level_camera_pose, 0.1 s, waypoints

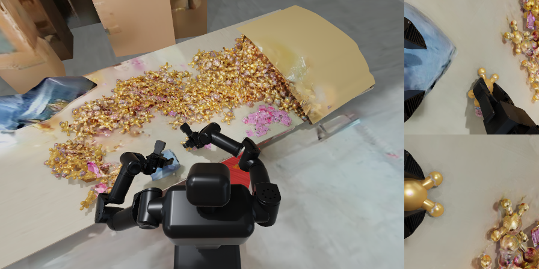R -113 1328 703, -36 87 35, 70 0 71, 42. L -227 1243 556, 24 82 52, 91 0 -42, 58. Camera 1346, -1 87 50, 100 1 0
R472832426464587535570500571042 L443811389524582552591500458058

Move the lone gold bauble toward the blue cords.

R472832426465587535571500571032 L443811389524581554591500459057
